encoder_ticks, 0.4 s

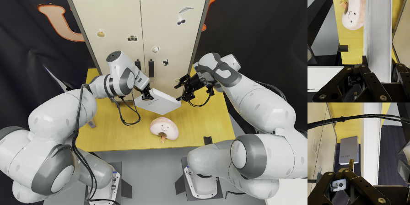R joints 10 -28 -17 -153 41 115 -115, 363 -164 468, -1 70 -71, -100 -1 1, 74. L joints -29 -21 -3 -145 -30 132 79, 361 -22 472, -1 -42 -91, 100 0 -1, 36. Camera -154 -5 1313, 49 -3 -87, -7 -100 -1
2160,1731,1859,304,2516,3357,737,74,1721,1805,2017,397,1703,3555,2944,36

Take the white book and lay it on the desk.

2163,1735,1864,300,2524,3365,734,75,1721,1805,2018,399,1702,3551,2946,0
